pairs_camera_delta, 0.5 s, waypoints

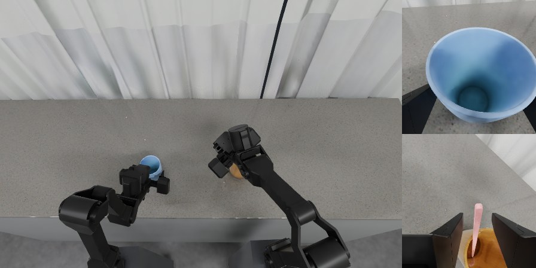R 94 48 897, -21 -17 96, 73 -69 4, 33. L -191 143 997, 20 -44 87, 97 18 -14, 86. Camera 999, -2 -48 -88

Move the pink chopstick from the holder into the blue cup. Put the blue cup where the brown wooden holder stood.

R: position x=-2 y=-2 z=+5 rotation rx=+0.1 ry=+0.0 rz=-0.3 grip=+1 | L: position x=+2 y=+0 z=+9 rotation rx=+0.1 ry=+0.0 rz=+0.1 grip=+1
